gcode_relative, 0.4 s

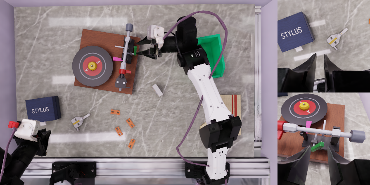R 529 3 145, 3 98 -20, 100 -3 0, 34. L 216 344 192, 62 -13 -77, -21 -98 0, 14. Camera 359 1 856, 0 1 -100, 0 -100 -1

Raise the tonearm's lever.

T1 G91 G1 X-0.8 Y12.6 Z-1.1 A-0.2 B-0.3 C-0.2 S34.2
T2 G91 G1 X0.0 Y0.0 Z0.0 A0.0 B0.0 C0.0 S14.6
